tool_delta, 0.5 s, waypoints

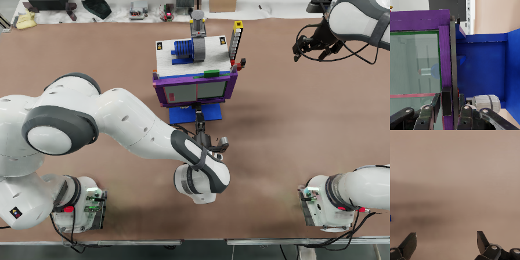R 410 603 496, 0 100 0, 100 0 2, 84. L 8 743 360, -9 2 100, -1 100 -2, 28. Camera 935, -1 94 35, 100 1 0

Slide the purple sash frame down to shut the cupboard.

R500500500500500500501 L496494481502498498499
